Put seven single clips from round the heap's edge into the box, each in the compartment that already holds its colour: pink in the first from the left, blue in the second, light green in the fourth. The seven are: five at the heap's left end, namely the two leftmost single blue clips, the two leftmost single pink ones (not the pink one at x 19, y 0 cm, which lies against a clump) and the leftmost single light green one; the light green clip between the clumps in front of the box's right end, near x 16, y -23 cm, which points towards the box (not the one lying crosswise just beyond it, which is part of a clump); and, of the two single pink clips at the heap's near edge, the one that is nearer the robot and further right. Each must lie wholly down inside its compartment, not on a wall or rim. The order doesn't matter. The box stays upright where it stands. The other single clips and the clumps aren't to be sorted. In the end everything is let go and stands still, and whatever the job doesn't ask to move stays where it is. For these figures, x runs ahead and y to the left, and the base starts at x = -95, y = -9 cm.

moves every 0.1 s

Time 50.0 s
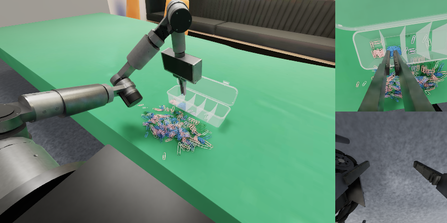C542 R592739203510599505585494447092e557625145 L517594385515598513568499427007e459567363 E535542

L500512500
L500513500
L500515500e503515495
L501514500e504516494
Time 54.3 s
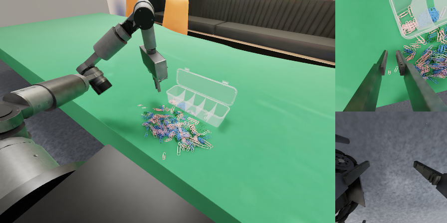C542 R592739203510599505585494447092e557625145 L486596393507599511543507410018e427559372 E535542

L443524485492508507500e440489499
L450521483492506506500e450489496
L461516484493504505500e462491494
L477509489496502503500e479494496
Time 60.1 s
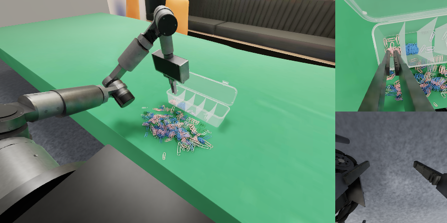C542 R592739203510599505585494447092e557625145 L508599393515598513568499427007e450571366 E535542

L499514500e503515496
L499515500e503516495
L500514499
L500511499
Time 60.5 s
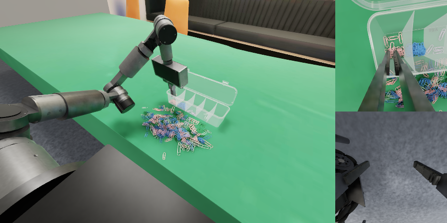C542 R592739203510599505585494447092e557625145 L507605393515598513568499427007e450577365 E535542

L500509500
L500505500500500500511
L500501500500500500511
L500500500500500500506
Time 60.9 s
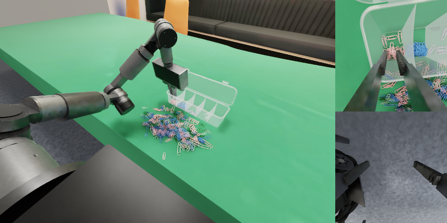C542 R592739203510599505585494447092e557625145 L507606393515598513568499427018e450578365 E535542

hold
hold
hold
L500494500
L500488500
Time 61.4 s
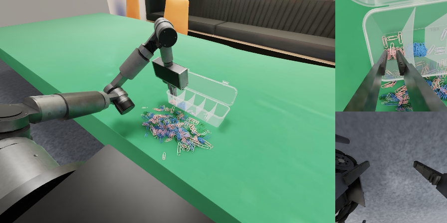C542 R592739203510599505585494447092e557625145 L507605393515598514568500427018e450577365 E535542

L500485500
L500486500e510493498
L500486500e511493497
L501485499
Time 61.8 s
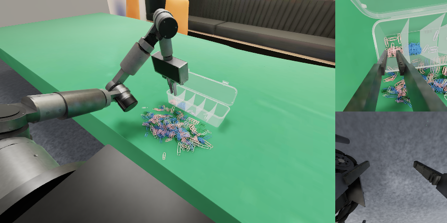C542 R592739203510599505585494447092e557625145 L507599393515598513568500427018e453574365 E535542

L500485500
L500486500
L500486500
L500485500
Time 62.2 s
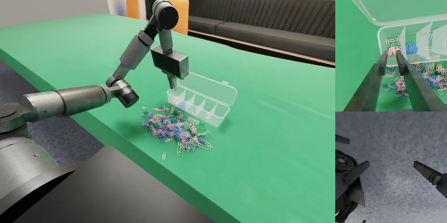C542 R592739203510599505585494447092e557625145 L507593394515598514569500427018e455569365 E535542

L500485500
L501485500e509490497
L501491500e509495497
L501497500
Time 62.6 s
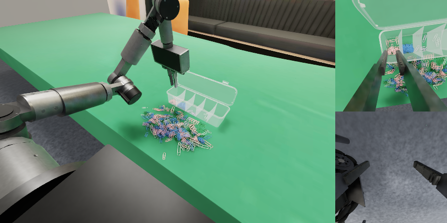C542 R592739203510599505585494447092e557625145 L507589393515598513568499427018e457566364 E535542

hold
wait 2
L497500501501502501500e496499502
L490501504503508502500e483497508
L481504506504516503500e466495514
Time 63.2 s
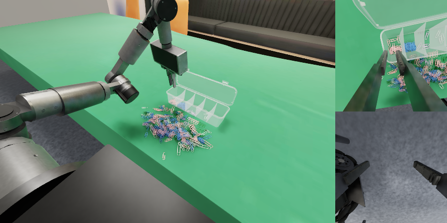C542 R592739203510599505585494447092e557625145 L505589394514598515561503421018e451565366 E535542

L470509504504522506500e451492517
L460515496502526508500e442489516
L453522487498527510500e438487511
L449527479494525511500e439486506
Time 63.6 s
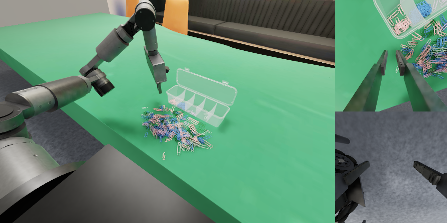C542 R592739203510599505585494447092e557625145 L488597391508599510525508404018e429561372 E535542

L450527475492521510500e445486501
L459521476492515507500e458489498
L473513483494509504500e474493498
L489505493497503502500e490497499
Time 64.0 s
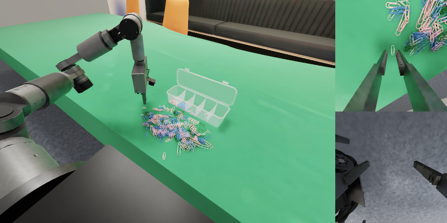C542 R592739203510599505585494447092e557625145 L473604382500600500506500400018e413557372 E535542

L498501499
hold
hold
hold
L500505499
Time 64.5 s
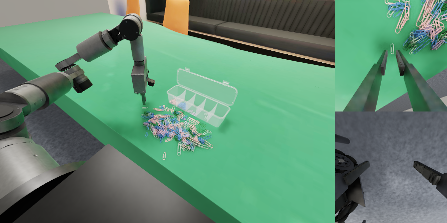C542 R592739203510599505585494447092e557625145 L473605382499600499506500400018e413558372 E535542

L501511499
L501514499e504522499
L501514499e506525499
L501512498
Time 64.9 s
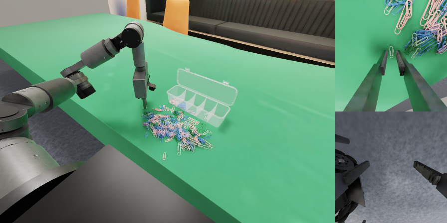C542 R592739203510599505585494447092e557625145 L473610382499600499505499400018e414564371 E535542

L500508499
L500505500
L500504500e505514499
L500501500500500500489e506513499
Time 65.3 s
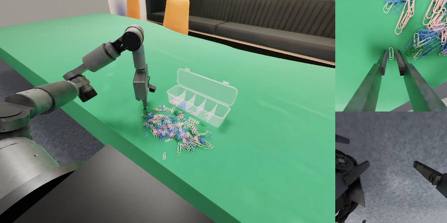C542 R592739203510599505585494447092e557625145 L474612382500600500506500400015e415567371 E535542

L500501500500500500489
hold
hold
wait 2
L501495501
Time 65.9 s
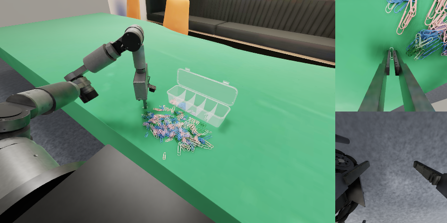C542 R592739203510599505585494447092e557625145 L474612382499600500506500400007e415568371 E535542

L502490502
L502487501501492497500
L501486500502484495500e499505499
L499491500501490497500e503509499
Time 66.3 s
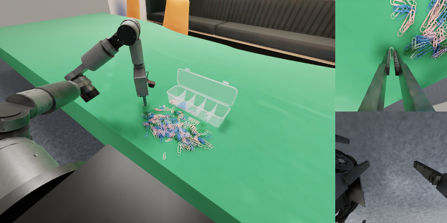C542 R592739203510599505585494447092e557625145 L474607382503600501519501402007e416568371 E535542

L499492500501490497500
L500489499502484496500
L500492500501490497500
L500491500501490497500
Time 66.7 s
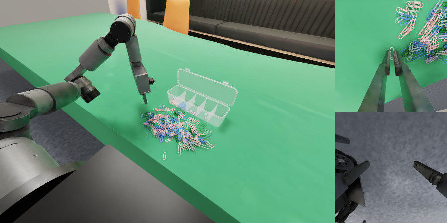C542 R592739203510599505585494447092e557625145 L474604382507600504535501406007e416569371 E535542

L500488500502484496500e504505499
L500492500502490497500e506508499
L501492499501490497500
L500488499501484495500
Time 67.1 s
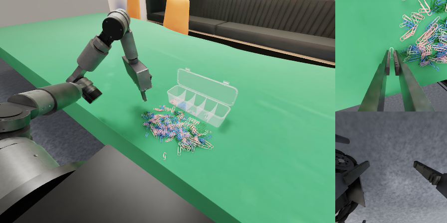C542 R592739203510599505585494447092e557625145 L474599382511599508554501416007e416570371 E535542

L500491500501490497500
L499492501502490498500
L500488500502484495500e506503500
L500492500501491497500e506504500
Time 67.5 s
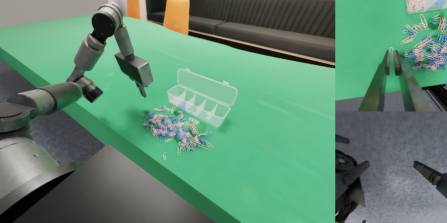C542 R592739203510599505585494447092e557625145 L474595382515598513568500427007e417570371 E535542

L500498500
hold
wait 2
L506499501e505500500
L520498502499499498500e517501501
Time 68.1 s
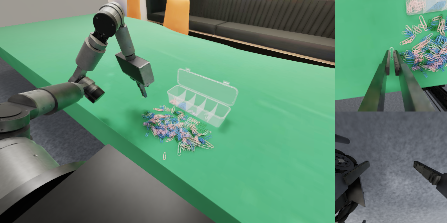C542 R592739203510599505585494447092e557625145 L476595382515598513569499427007e421570370 E535542

L538497503498499496500e532501500
L553496502497499496500e546500498
L564495499496499496500e557497494
L572494493497499497500e564494489
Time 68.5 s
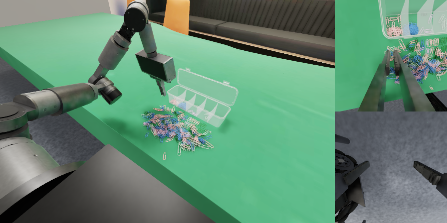C542 R592739203510599505585494447092e557625145 L499594383520598509570492429007e440570369 E535542

L575494487e569489482
L573493481500501501500e567485476
L567493476502502503500e563482472
L558492473504502503500e555482469
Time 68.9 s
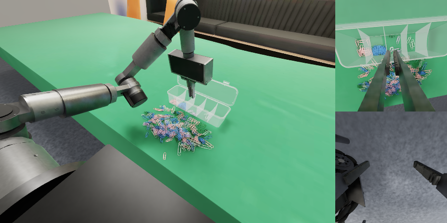C542 R592739203510599505585494447092e557625145 L529592375518598510570494429007e466564360 E535542

L547493475504502503500e545484470
L532494481503501503500e531487476
L519496487502501502500e518491485
L507498495e506497494
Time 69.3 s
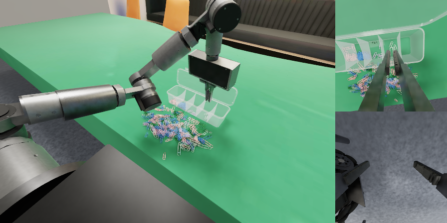C542 R592739203510599505585494447092e557625145 L541590368515598513568499427007e479560351 E535542

L501499499
hold
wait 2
L500506500
L500512500
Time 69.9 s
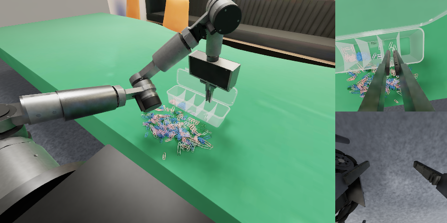C542 R592739203510599505585494447092e557625145 L541591368515598513568499427007e479561350 E535542

L500514500
L500514500e503518494
L500514499e504519493
L500513498
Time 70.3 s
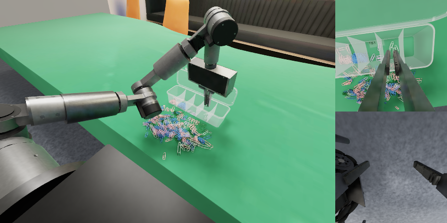C542 R592739203510599505585494447092e557625145 L541597368515598513569500427007e480567349 E535542

L500513499500501500500
L500514500
L500514500
L500514500e502516494
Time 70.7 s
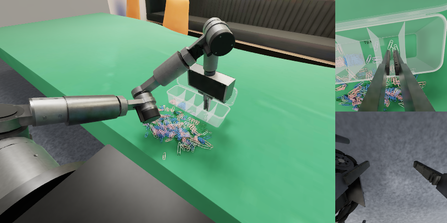C542 R592739203510599505585494447092e557625145 L541603368515598513568500427007e479572349 E535542

L500514500e502516493
L500512499
L500510499
L500509500
